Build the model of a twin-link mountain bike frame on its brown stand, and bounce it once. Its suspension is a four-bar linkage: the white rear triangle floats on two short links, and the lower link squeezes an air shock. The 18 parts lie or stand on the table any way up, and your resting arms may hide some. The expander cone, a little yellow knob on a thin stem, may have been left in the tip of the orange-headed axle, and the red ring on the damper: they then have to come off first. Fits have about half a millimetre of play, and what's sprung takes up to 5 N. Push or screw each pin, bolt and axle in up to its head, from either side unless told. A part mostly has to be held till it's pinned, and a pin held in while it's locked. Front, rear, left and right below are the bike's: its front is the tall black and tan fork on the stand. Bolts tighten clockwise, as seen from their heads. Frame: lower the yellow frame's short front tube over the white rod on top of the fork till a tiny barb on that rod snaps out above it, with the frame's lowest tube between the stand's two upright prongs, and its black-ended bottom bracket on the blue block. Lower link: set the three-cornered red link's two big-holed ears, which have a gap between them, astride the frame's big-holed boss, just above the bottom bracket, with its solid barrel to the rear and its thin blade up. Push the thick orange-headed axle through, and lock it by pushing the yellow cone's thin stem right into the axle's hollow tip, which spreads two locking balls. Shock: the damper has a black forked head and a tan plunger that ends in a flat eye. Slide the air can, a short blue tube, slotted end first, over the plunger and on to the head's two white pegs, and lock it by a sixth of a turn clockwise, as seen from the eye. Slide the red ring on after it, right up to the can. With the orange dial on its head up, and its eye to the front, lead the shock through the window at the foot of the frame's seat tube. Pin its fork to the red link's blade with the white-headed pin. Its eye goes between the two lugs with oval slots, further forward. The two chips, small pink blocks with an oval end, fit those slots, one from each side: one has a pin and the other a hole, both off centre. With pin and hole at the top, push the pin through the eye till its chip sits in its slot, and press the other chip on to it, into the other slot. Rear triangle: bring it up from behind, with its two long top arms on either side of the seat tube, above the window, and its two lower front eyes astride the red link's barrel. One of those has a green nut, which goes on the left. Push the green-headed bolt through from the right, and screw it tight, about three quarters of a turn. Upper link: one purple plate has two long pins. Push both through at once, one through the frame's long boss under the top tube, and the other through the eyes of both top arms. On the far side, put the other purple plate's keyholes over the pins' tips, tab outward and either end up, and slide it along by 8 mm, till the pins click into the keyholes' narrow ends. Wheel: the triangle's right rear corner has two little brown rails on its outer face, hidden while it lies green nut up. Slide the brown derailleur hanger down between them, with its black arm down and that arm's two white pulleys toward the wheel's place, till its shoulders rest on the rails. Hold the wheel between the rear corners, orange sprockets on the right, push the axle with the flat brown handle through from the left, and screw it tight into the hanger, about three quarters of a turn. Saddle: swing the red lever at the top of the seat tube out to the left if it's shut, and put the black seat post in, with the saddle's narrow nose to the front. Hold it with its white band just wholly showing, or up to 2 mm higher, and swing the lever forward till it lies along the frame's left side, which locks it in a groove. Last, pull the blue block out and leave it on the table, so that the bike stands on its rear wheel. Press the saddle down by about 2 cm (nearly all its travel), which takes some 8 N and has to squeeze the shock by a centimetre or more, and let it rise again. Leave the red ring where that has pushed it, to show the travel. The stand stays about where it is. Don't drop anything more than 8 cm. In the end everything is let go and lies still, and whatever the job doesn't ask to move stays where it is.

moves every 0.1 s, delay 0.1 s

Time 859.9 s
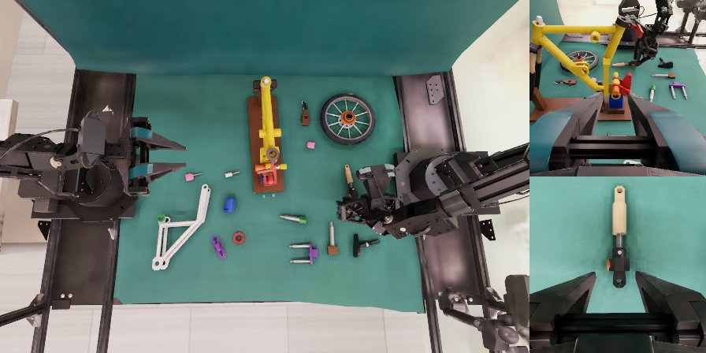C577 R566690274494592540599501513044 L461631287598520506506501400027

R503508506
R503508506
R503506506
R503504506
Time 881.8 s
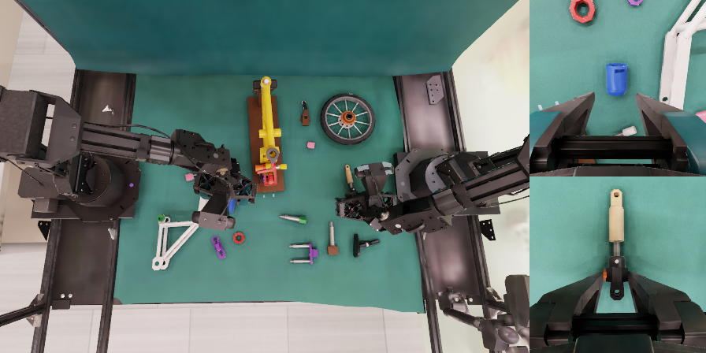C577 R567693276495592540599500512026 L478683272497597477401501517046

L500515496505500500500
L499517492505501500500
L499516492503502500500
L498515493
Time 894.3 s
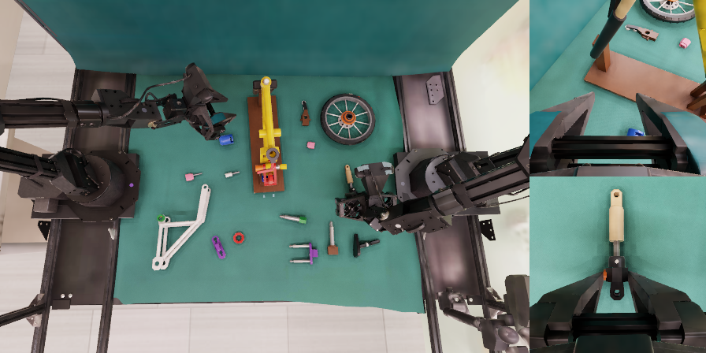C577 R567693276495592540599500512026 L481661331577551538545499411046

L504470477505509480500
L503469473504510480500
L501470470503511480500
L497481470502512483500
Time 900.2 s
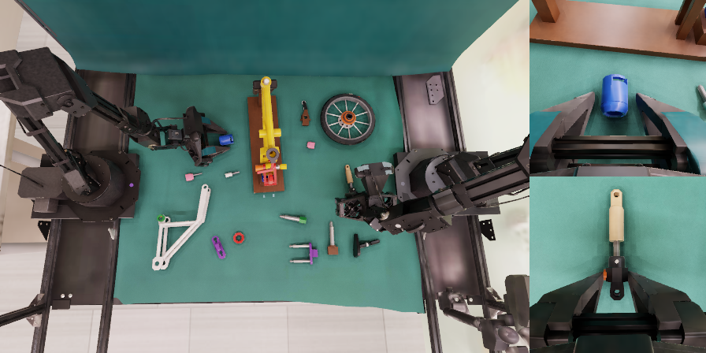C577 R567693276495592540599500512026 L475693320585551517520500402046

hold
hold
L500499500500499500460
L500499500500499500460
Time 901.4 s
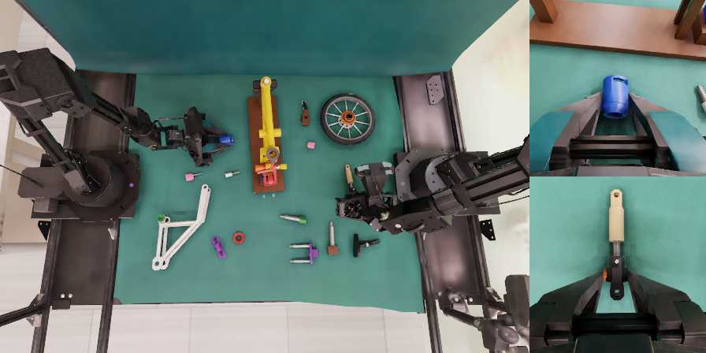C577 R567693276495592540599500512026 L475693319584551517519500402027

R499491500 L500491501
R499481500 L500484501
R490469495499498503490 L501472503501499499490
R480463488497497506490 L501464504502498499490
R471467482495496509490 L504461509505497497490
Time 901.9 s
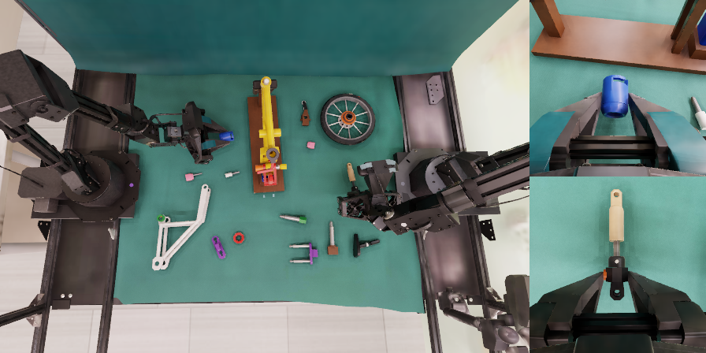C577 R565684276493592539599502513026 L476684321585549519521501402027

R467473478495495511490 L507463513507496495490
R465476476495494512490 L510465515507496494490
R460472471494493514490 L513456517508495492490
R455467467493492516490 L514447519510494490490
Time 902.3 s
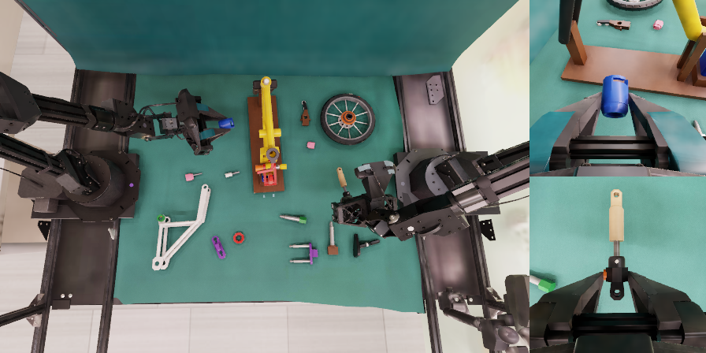C577 R555676269481592533597514518026 L478671326587542527527507404027

R452462463492491518490 L513441518510493489490
R453459462492491518490 L512438516509493489490
R456455462492491518490 L509437513507494488490
R458451462492491518490 L506436511506494488490
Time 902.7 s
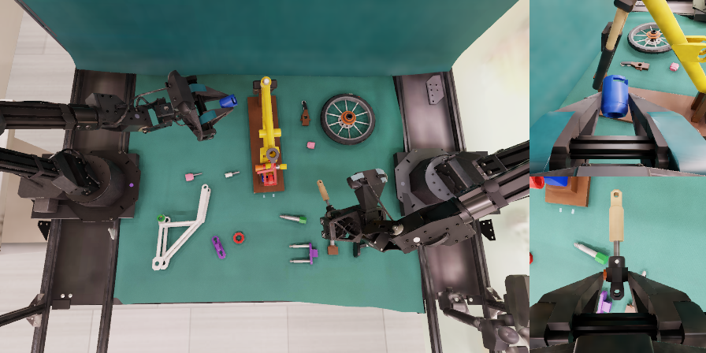C577 R540665258461589523591534524026 L481650333588527539537513408027

R461449462492491518490 L503435508506495488490
R463446462492491519490 L501435505506495488490
R467443463492491519490 L504439495508499489490
R469440463491492519490 L507444486509503492490
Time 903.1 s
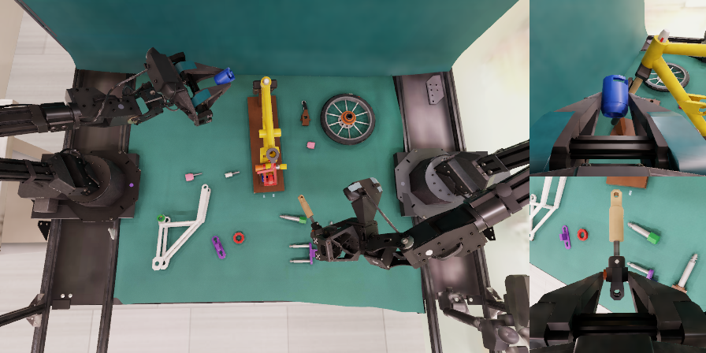C577 R530652248446583513582550528026 L481631335588513546544514411027

R475443467492493517490 L513461478510507496490
R479447471493493515490 L516477475511509500490
R483450474494494514490 L518487474511509502490
R485450475493494514490 L519489471512511502490
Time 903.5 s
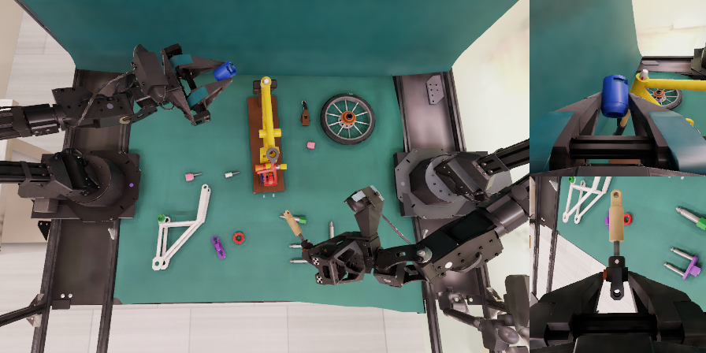C577 R522636238431573502570565529026 L484619327592504540537525411027

R486449476493494514490 L519489468512512502490
R489455480494495512490 L517490473511510501490
R492459483495495510490 L517490469512510501490
R493460484495496510490 L518489465514512501490
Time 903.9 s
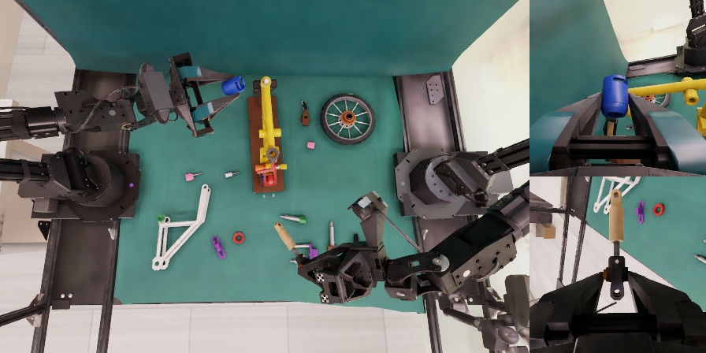C577 R518626233425566496563573528026 L488617319595503530527536411027

R495468488496496508490 L515492472510510501490
R498477491498497506490 L514492471510510500490
R499482494499498505490 L515492467513511500490
R499484495499498504490 L513493472510509500490
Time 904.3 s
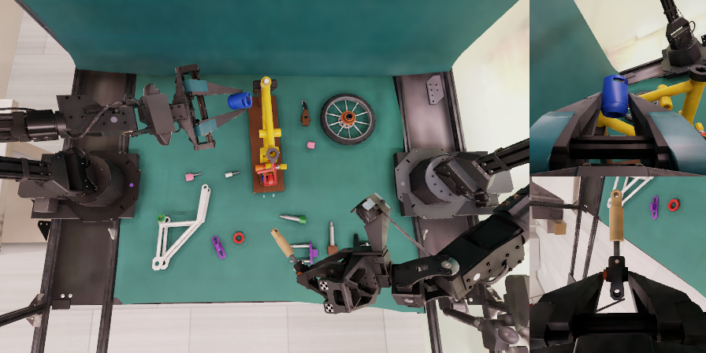C577 R517621230422562493559576527026 L492615309598501519516548414027

R499485495499498503490 L513493469510510500490
R499485496498498503490 L513494466512511500490
R500489497499499503490 L511495472510509500490
R500493498 L511495469511509499490
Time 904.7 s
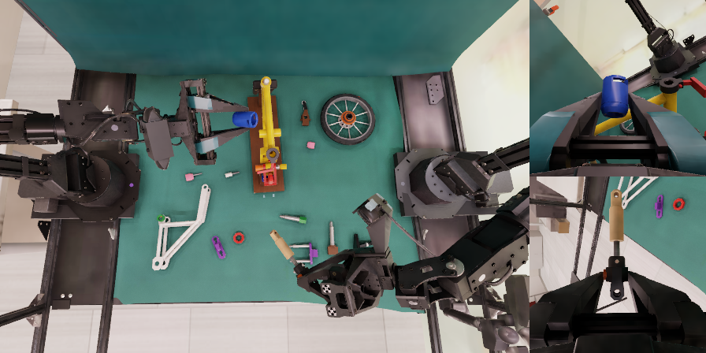C577 R517618230421561492557578527026 L495612298600499507506560420027

R500496498 L511494465512510499490
R499498499 L510496470509509499490
L509495468510510499490
L508495465512511499490
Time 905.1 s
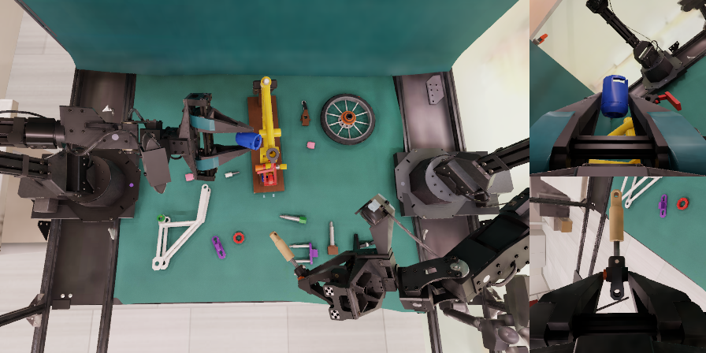C577 R517617229420560491556578527026 L496611288600498497499569428027

L507496470509509499490
L506498466510510499490
L506500463512511499490
L506501469510509499490
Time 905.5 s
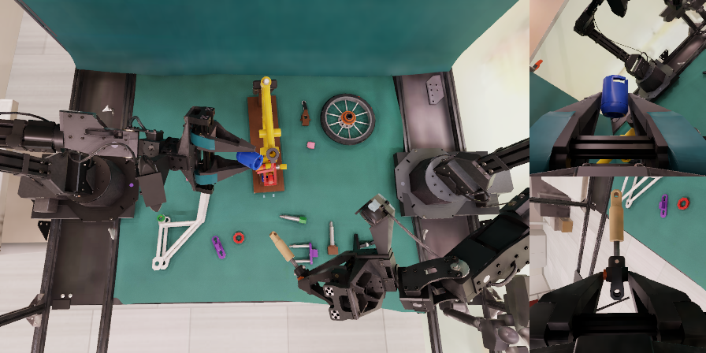C577 R517617229420560491556579527026 L497609277599498484491580440027

L507511470509508502490
L508520470510508504490
L507520471509508504490
L507521472507508505490
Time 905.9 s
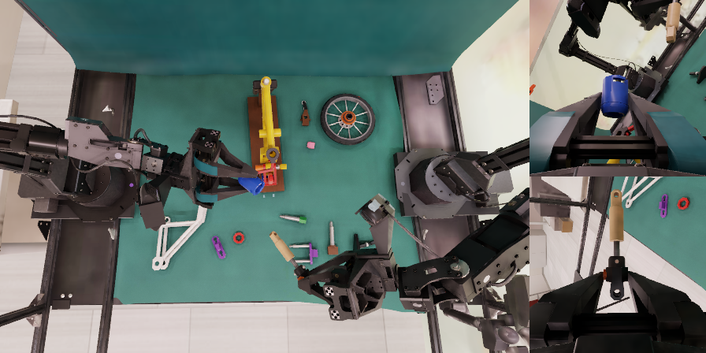C577 R517617229420560491556579527026 L497613268597502475485585450027

L507521476506506505490
L507520478506506504490
L507516480505505504490
L506512486503503503490
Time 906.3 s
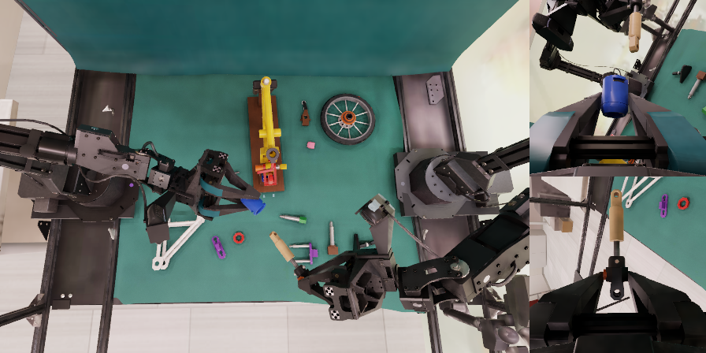C577 R517617229420560491556579527026 L498620261595509469478588459027

L508506487502502502490
L509502488
L510501488
L510500489
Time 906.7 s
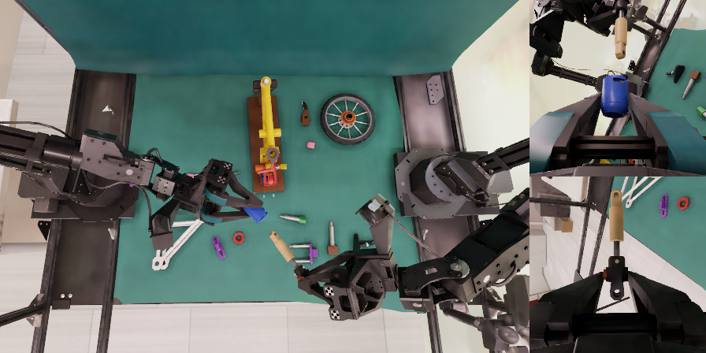C577 R517617229420560491556579527026 L500622258594512468475589462027

L510501489
L510501489
L508501490
L507500492
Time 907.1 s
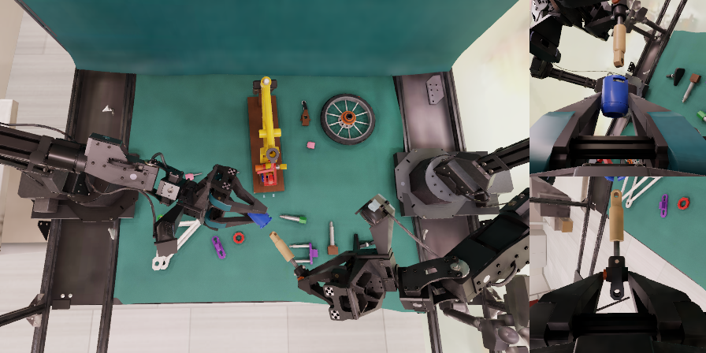C577 R517617229420559491556579527026 L501622255594512468475589462027

L505500495
L505500496
L505501496
L504501496
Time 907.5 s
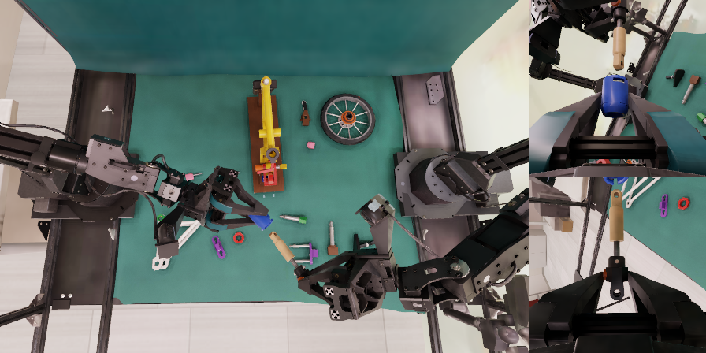C577 R517617229420559491556579527026 L502621255594512468475589462027

L503500496
L502500498
hold
hold
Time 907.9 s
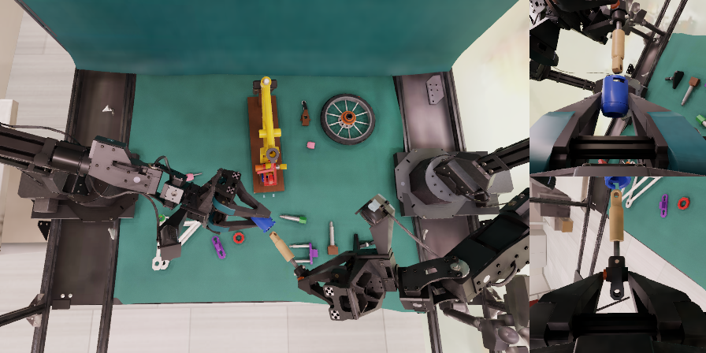C577 R517617229420559491556579527026 L503622254594513467474589462027

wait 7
L499500499500501498490
L498500499501502497490
L498502500
L498505500
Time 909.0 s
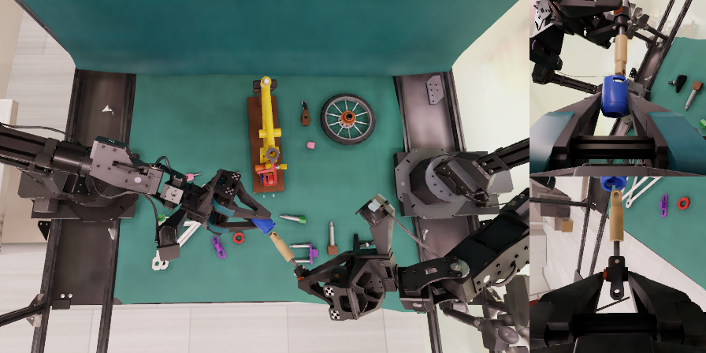C577 R517617229420559491556579527026 L503620253593509465477590462027

L500506500
L502507497
L502505497
L503503495
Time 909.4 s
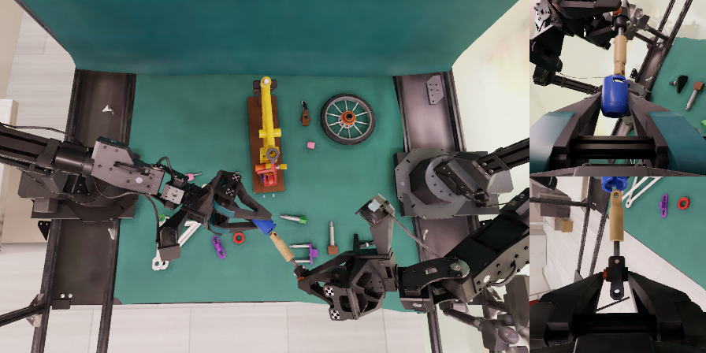C577 R517617229420559491556579527026 L503621253593509465477590463027

L504500493
L503500494
L503500494
L504500494
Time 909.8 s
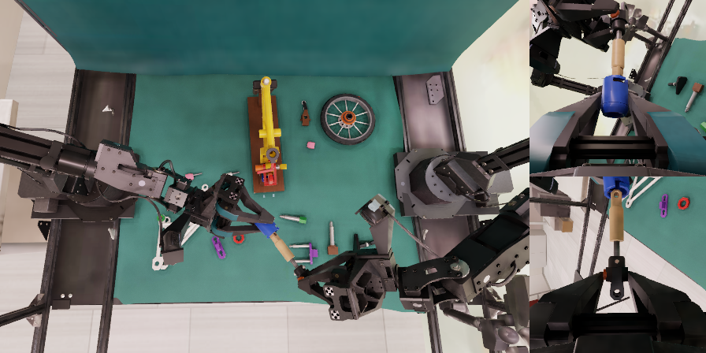C577 R517617229420559491556579527026 L504621252593510465477590463027

L503500494
L503499493
L504500493
L503500494
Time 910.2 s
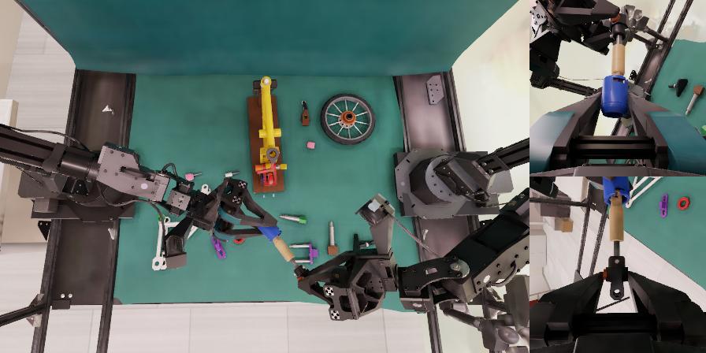C577 R517617229420559491556579527026 L506621250593510466477590463027

L503500494
L503499493
L503500494
L504499494
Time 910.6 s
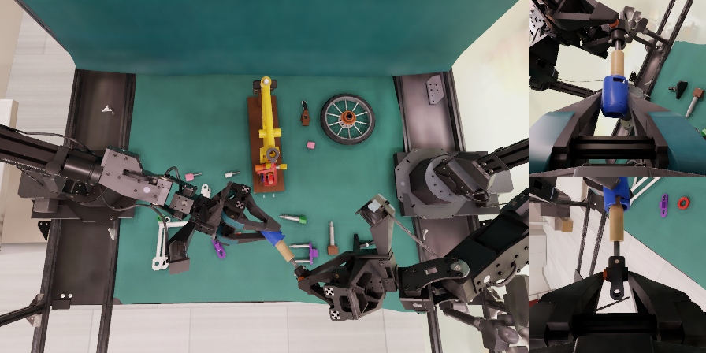C577 R517617229420560491556579527026 L507620248593510465476590463027

L504499494
L503499496
L504499496
L504499495
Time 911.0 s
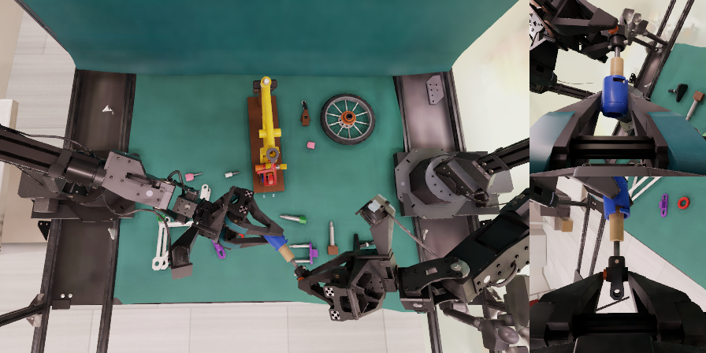C577 R517617229420560491556579527026 L508620246593510465476590463027

L504498496
L504498495
L504499495
L503499496
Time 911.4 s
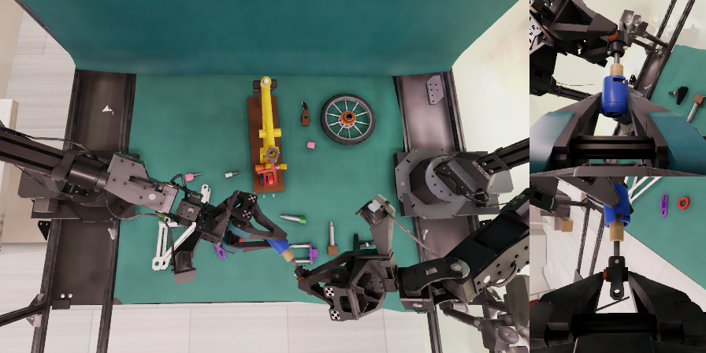C577 R517617229420560491556579527026 L510620244593510465476590463027

L504499496
L505498495
L504498496
L504498496
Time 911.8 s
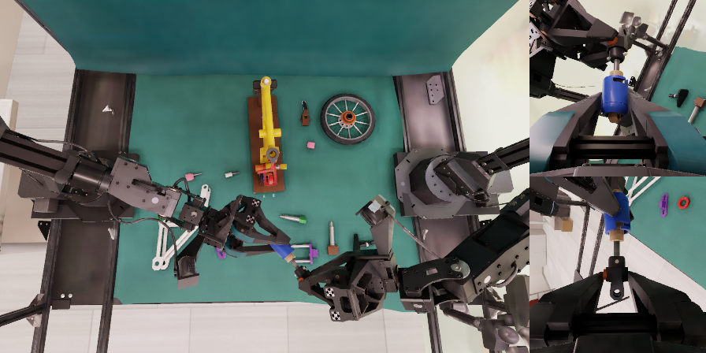C577 R517617229420559491555579527026 L511620242593510465476590463027

L504498495
L504498497
L504497496
L505497495
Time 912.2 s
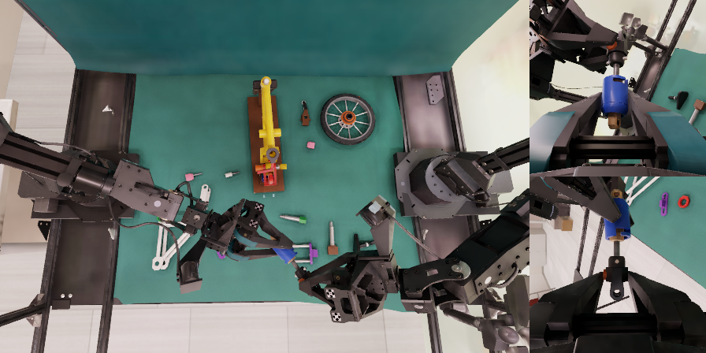C577 R518617228420560490555579527026 L512619241593511465476590463027

R499500502 L504497496
R499499503 L503498498
L501499498
L501499498
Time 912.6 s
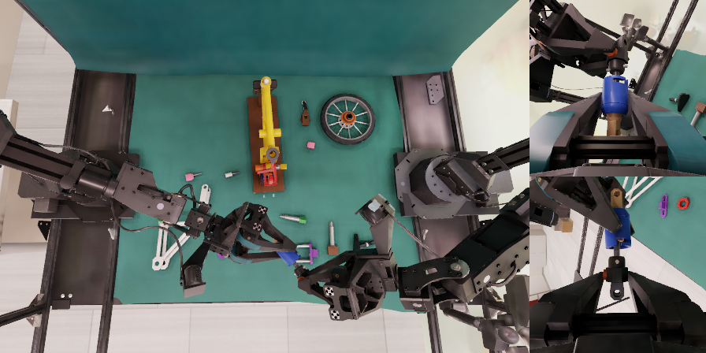C577 R517617229420560491556579527026 L513619240593510465476590463027

L501498498
hold
hold
hold
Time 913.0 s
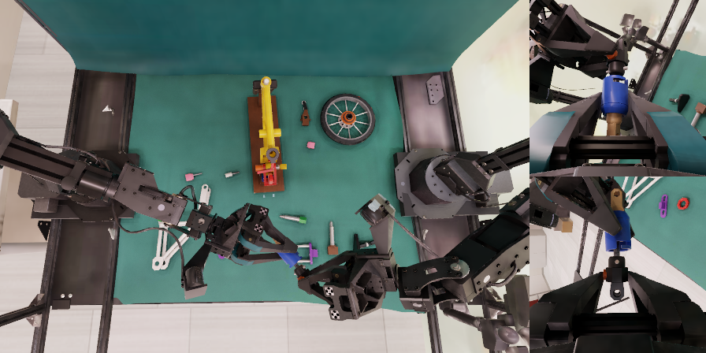C577 R517617229420560491556579527026 L514619239593510465476590463027

hold
L499499499499500501490
L499499499498501502490
L500499499
L500498498
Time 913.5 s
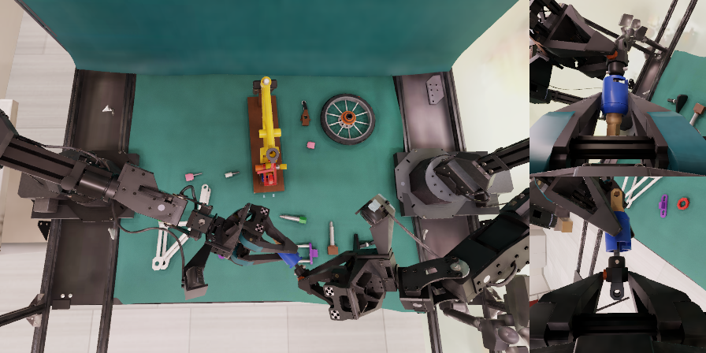C577 R517617229420560491556579527026 L514619239593511465475589462027

L501498498
L501498497
L502498496
L503498495
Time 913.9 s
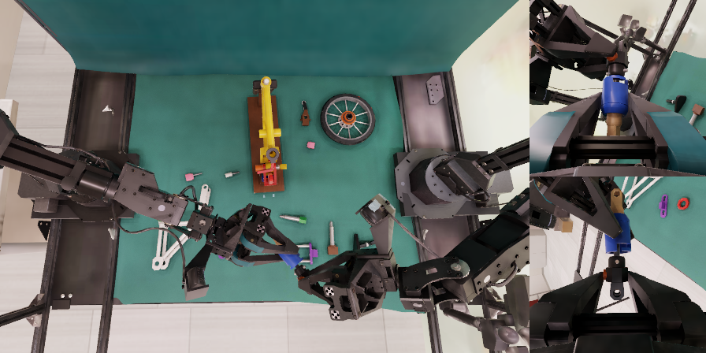C577 R517617229420559491556579527026 L514619239593512465474589462027

L503498496
L502498496
L502499496
L502498497
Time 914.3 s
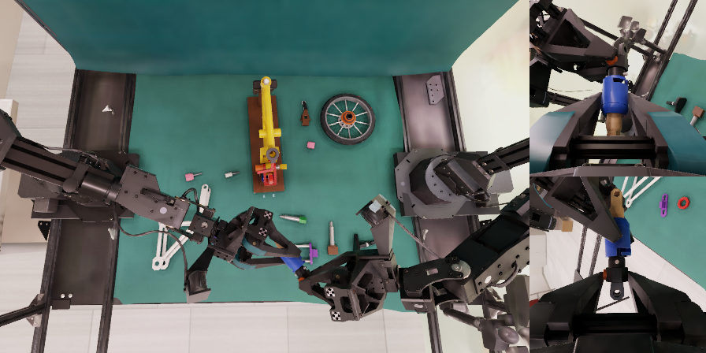C577 R517617229420559491555579527026 L515619237593512465474589462027

R499501502 L503498496
R499500502 L503498496
R498501503 L503498497
R498501504 L502498497
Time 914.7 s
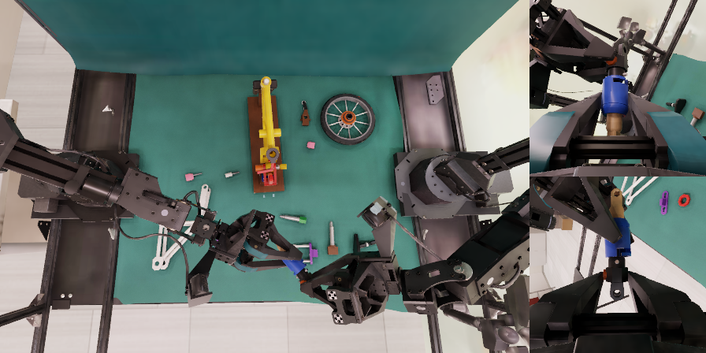C577 R518617228420560490555579528026 L516619236593512464474589462027

R497501504 L502498499
R497500505 L500500500
R497500505 L500500500
R496500506
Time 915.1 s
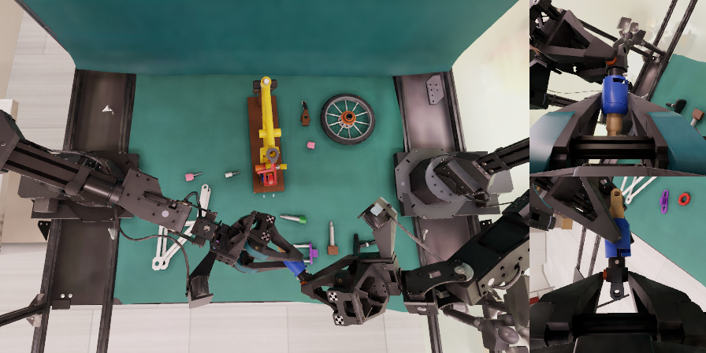C577 R518617227420560490555579528026 L516619236593512465474589462027

R497500505
R497501505 L499500502
R497501505 L497500503
R497501504 L496501506
R498501504 L495501508
R498501503 L495501506
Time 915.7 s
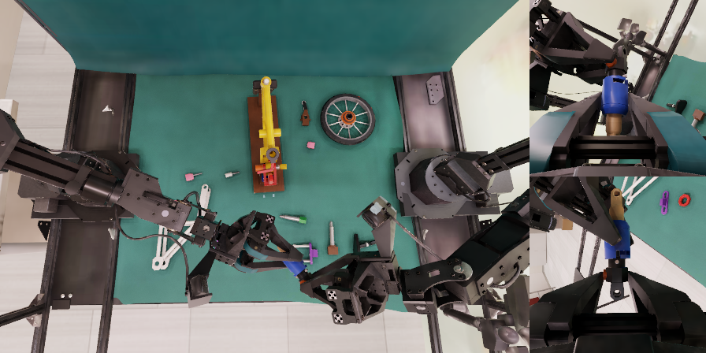C577 R518617228420559490555579527026 L516618236593511464474589462027

L496502504
L497501503
L497500503
L497501503
L497501503
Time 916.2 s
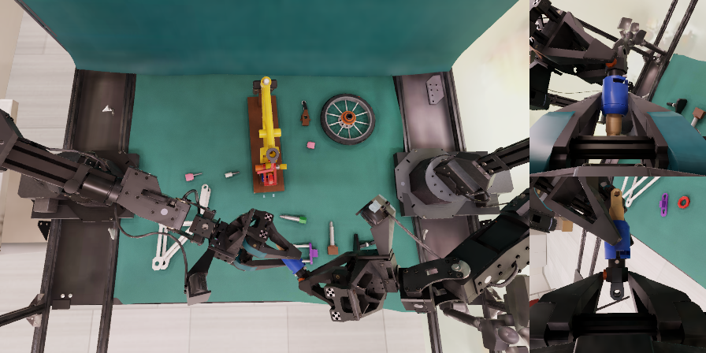C577 R517617229420560491556579527026 L515619237593512464474589462027

L498501503
R501500498 L499500502
R502499498
R502499498
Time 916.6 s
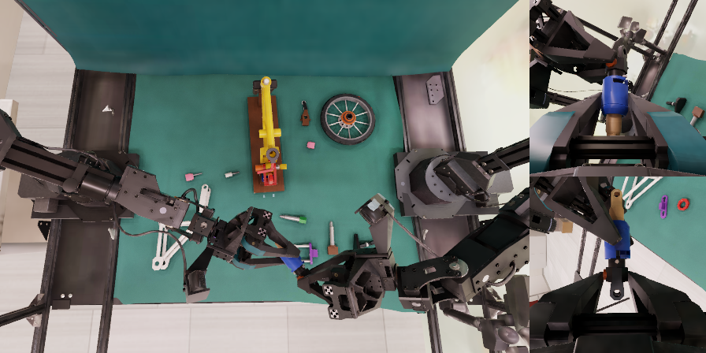C577 R517617229420559492556579527026 L515619237593511464474589461027

R502500498
R502500497
R502500497
R502500497
R502500497
R501500498
R501500498
R501500498
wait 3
L499499499500501500490
L499499500500502500490
L500499499
L501499498
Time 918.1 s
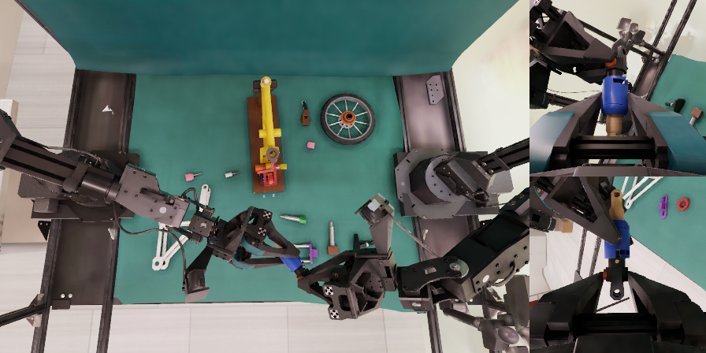C577 R517617229420559491556579527026 L514619237592512463473589462027

L502499498
L503498497
L503499497
L504498496
L504498495
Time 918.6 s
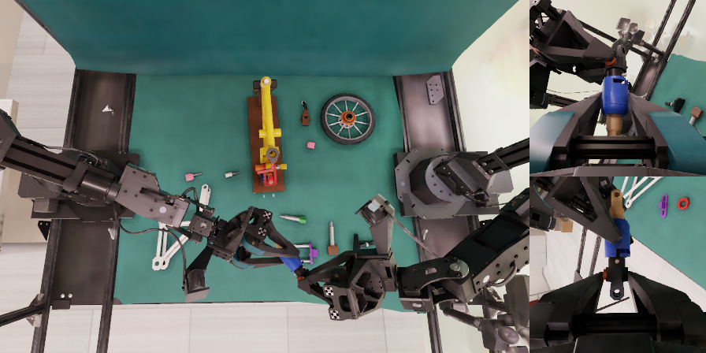C577 R517617229420560491556579527026 L514619237592512463473588462027

L504498495
L505498495
L505498494
L505498494
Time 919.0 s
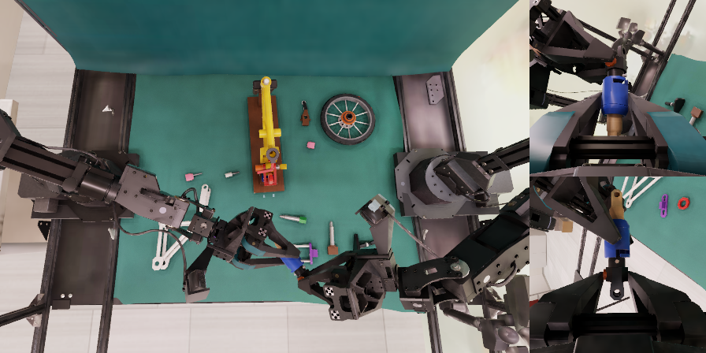C577 R517617229420559491556579527026 L515619237592512463473588462027

L505498494
L505499494
L505499494
L505499494
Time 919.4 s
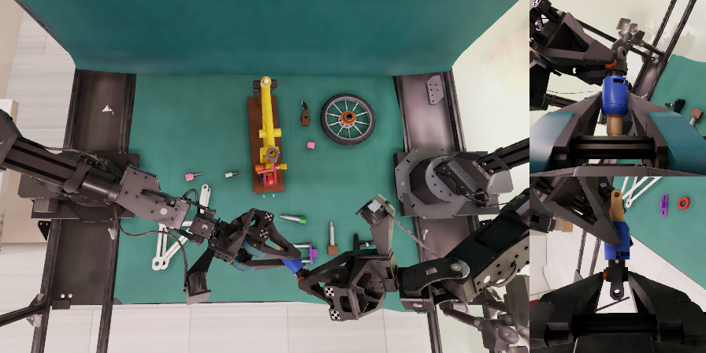C577 R517617229420559491555579527026 L515619236592512463473588462027

L506499495
L505499494
R499500502 L506498494
R499500502 L505498495
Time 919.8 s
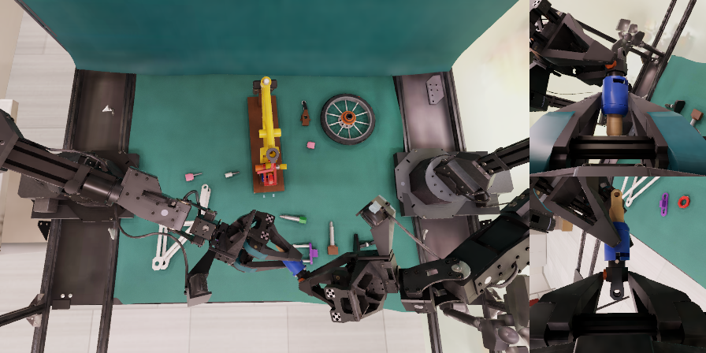C577 R517617228420559491555579527025 L515619236592512463473588462027

R499500502 L505498496
R499500503 L504499496
R499500503 L504499496
R499500503 L504499496
R498500503 L504499497
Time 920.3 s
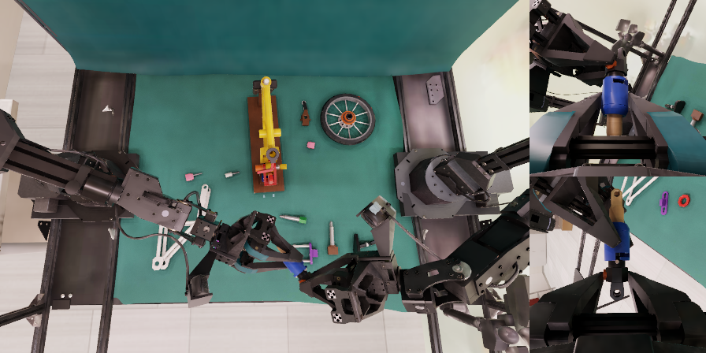C577 R518617228420560490555579527025 L516618236592512463473588462027

R498500503 L503499497
R498500503 L503499497
R498500503 L503499498502500497490
R498500503 L503499499503500495490
R498500504 L502498500503499494490
R498500504 L501499501504498494490
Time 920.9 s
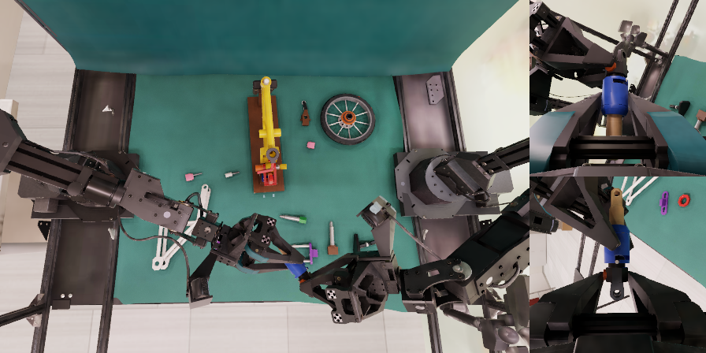C577 R518617228420559491555579527025 L516618235593510463476591465027

L501501501502499496490
L501501500501499497490
L501502499500500499490
R499502500 L502501499
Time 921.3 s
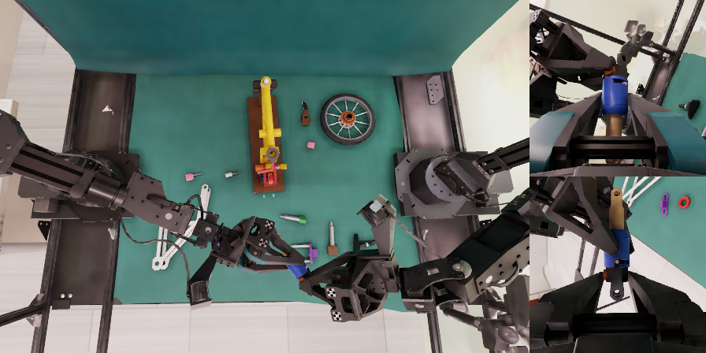C577 R517616229420559491555579527025 L517618235593507465481593468027

L502501499498500501490
L502501499
L502501498
L503500497
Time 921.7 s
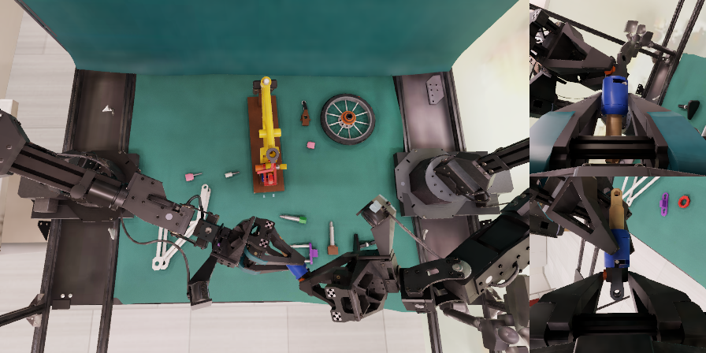C577 R518617229420559491555579527025 L517618235593507465481593468027

L503499498
L503499498
R498501502 L503499497
R499500502 L504499497
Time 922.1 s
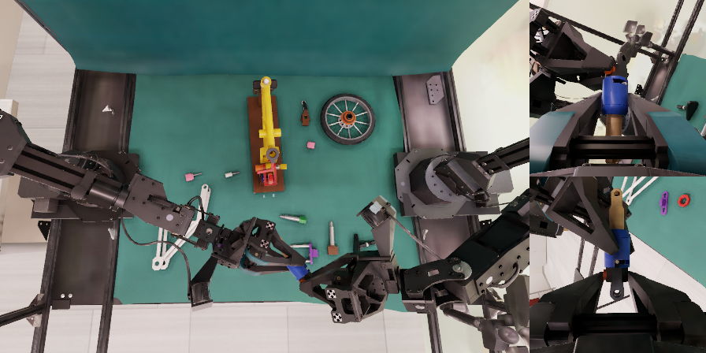C577 R518617228420560490556579527025 L517618234593507465480592467027

R498500503 L503498497
R498500504 L503498499
R497500504 L502499499
R497500504 L502499500
R497500504 L502499499
R497500504 L503498500
R498500504 L502498499
R497500504 L502499499
R497500504 L502498499504499495490
R498500504 L503498500507498489490
